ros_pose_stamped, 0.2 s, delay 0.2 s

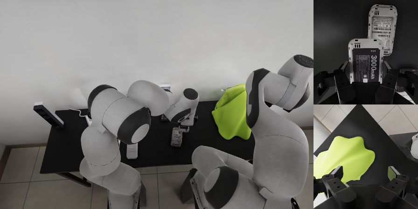R 241 -461 351, 2 -2 -100, -72 70 -3, 85. L 321 -139 88, 3 -1 -100, 14 99 -1, 60. Camera -169 33 1129, 52 -1 -85, -6 -100 -2
right_pose: {position: {x: 0.2411, y: -0.4612, z: 0.3509}, orientation: {x: -0.390, y: 0.921, z: -0.013, w: 0.005}}
right_gripper: {position: 0.0850}
left_pose: {position: {x: 0.3208, y: -0.1388, z: 0.0879}, orientation: {x: 0.073, y: 0.997, z: -0.005, w: 0.014}}
left_gripper: {position: 0.0595}

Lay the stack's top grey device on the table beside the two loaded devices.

right_pose: {position: {x: 0.2411, y: -0.4611, z: 0.3508}, orientation: {x: -0.389, y: 0.921, z: -0.013, w: 0.005}}
left_pose: {position: {x: 0.4138, y: -0.2238, z: 0.0641}, orientation: {x: 0.010, y: 1.000, z: -0.002, w: -0.001}}
left_gripper: {position: 0.0195}
